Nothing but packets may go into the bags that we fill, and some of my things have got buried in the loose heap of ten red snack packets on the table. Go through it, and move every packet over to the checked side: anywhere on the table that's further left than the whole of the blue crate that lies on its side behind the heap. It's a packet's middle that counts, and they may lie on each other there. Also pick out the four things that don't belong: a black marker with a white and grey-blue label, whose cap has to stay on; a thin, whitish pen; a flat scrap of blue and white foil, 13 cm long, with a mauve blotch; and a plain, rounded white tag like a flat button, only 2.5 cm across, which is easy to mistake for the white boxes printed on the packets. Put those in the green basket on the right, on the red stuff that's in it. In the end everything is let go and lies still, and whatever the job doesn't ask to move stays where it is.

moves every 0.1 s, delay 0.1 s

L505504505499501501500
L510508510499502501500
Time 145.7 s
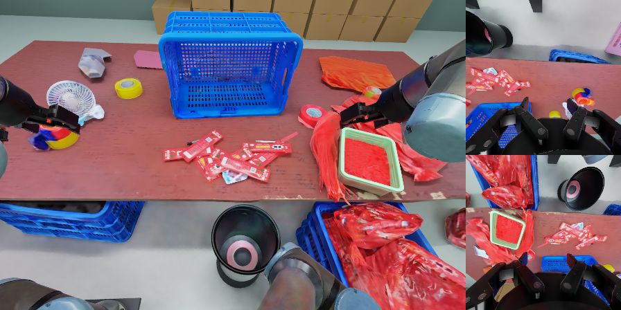C549 R581588354496587549400500493088 L398593346496589545400498495088

L521518521497505503500
L527523528496506504500
L537532538494509505500
L542535543494510505500
L546538547493511505500
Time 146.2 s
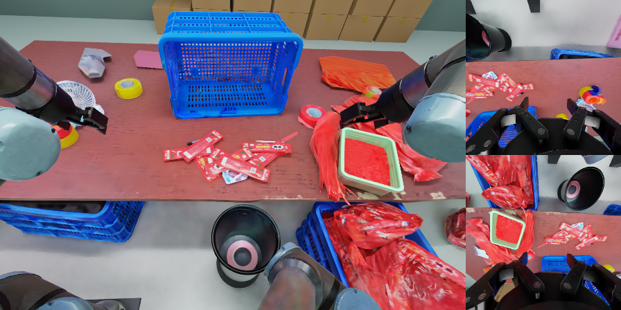C549 R581588354496587549400500493088 L409603357496592540400493504088

L547538547493511505500
L546538547493511505500
L547539547493512505500
L546538548493512505500
L546539548493512505500
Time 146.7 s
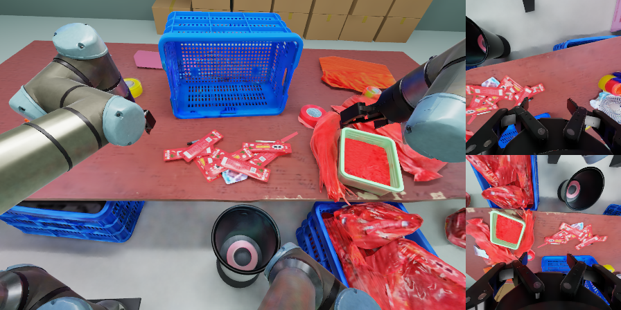C549 R581588354496587549400500493088 L429621379495595530403487522088

L547538547493511504500
L547539547493511504500
L547538547493512503500
L546539547493512503500
L547539547493512503500
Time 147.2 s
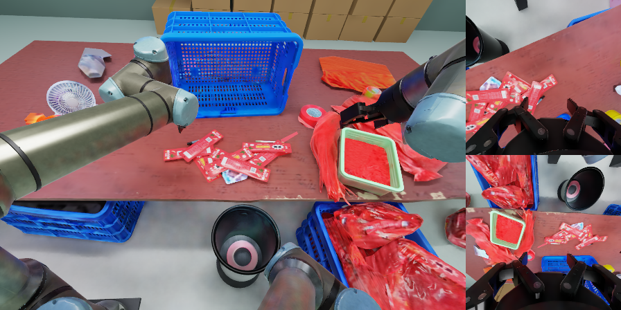C549 R581588354496587549400500493088 L448638402494598520410486541088

L547539547493512503500
L547539547493512503500
L546540546493512502500
L544545544493511502500
L541549541493511502500
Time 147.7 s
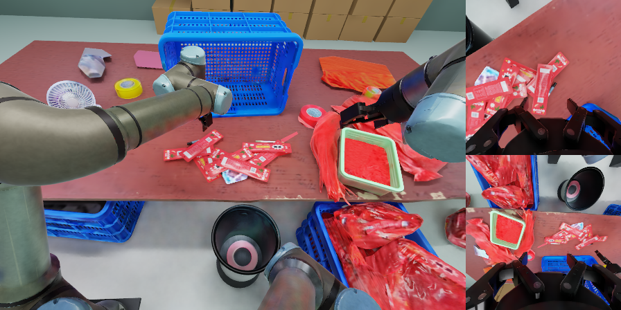C549 R581588354496587549400500493088 L468655424493599511420488558088

L531553530495508502500
L523552522496506501500
L511540510498503500500
L506528506
L501513501
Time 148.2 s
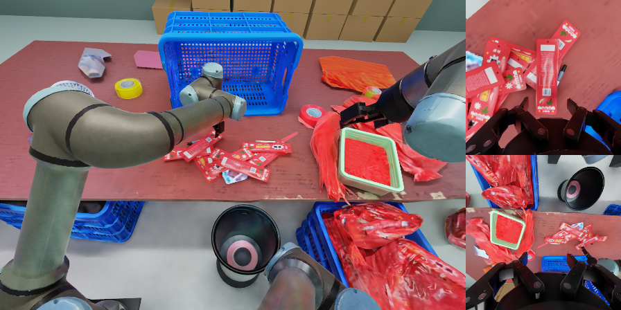C549 R581588354496587549400500493088 L479676435492600505426491567088

L500507500
hold
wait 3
L501507502
L501514503501500499500
L500524505
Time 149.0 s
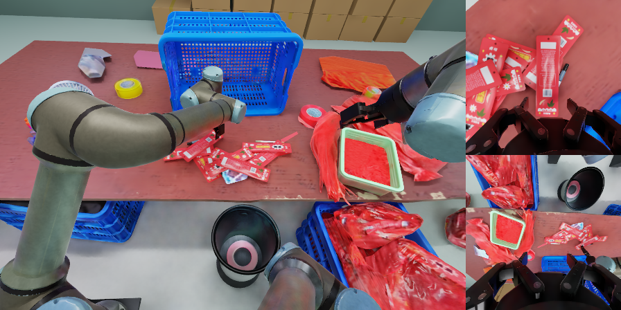C549 R581588354496587549400500493088 L479681436492600505426491567088

L499529505
L499528504500500499500
L499522502
L498512500
L499506500
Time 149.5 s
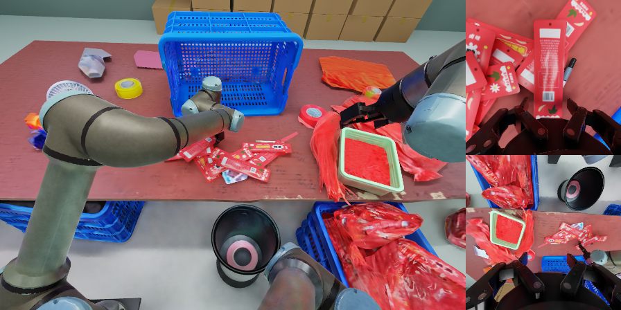C549 R581588354496587549400500493088 L479690437494600506426492567088

L499502500500500500465
L500501501500500500465
L500500501500500500467
L499501500500500500485
L499496500500500500482
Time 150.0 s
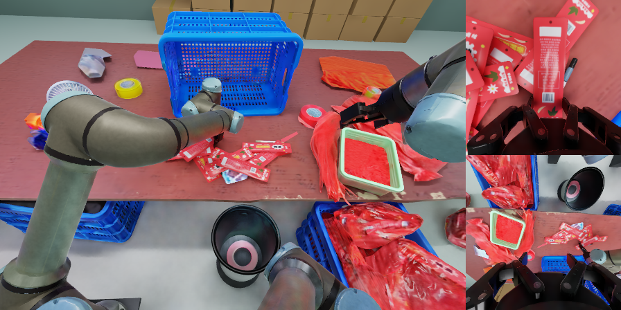C549 R581588354496587549400500493088 L479691437494600506426492567066

L499491500500500500483
L499478500500500500460
L501467501500500500460
L501468501500500500460
L501477501
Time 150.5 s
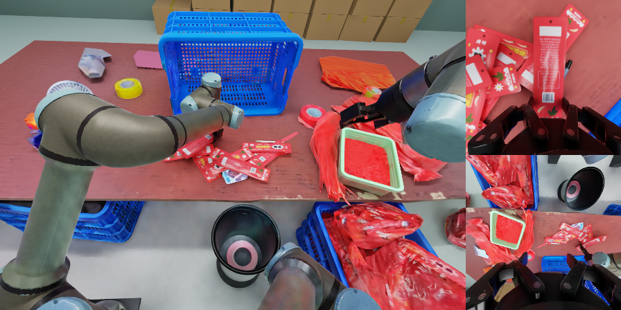C549 R581588354496587549400500493088 L479684437494600505426492567065

L501488500
L501493501
L501496500
L500497500
L500497500
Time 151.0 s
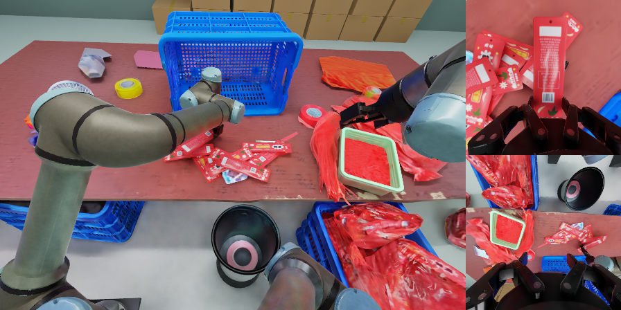C549 R581588354496587549400500493088 L479680437494600505426492567065

L501497500
L501498500
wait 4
L493500499500498500490
L486500497500496499490
L466500493500491499490
L452500490500488498490
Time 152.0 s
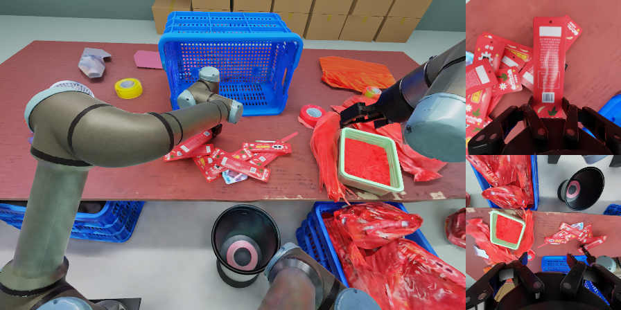C549 R581588354496587549400500493088 L476680436494600505424492565065

L435500487500484498490
L429500485499482498490
L424500483499480498490
L424500483499480498490
L424501483500480498490
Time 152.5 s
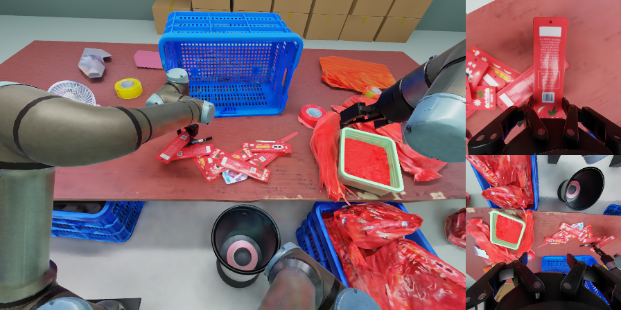C549 R581588354496587549400500493088 L447680429496600503410495543065

L423501484499480498490
L423501483499480498490
L423500484499480498490
L426507483499481498490
L428513484499481498490
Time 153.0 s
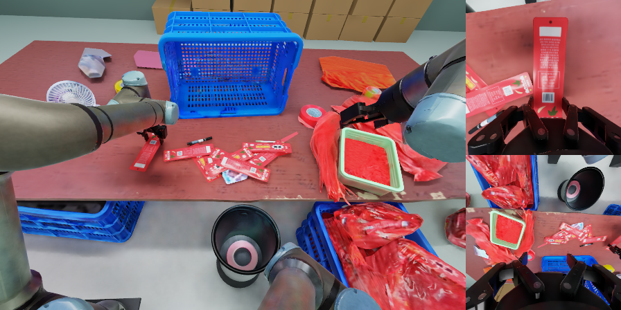C549 R581588354496587549400500493088 L413680420498600501401498513065

L447526488499486499490
L464533492499491499490
L486532497499497500490
L493525497
L499514499500500500524
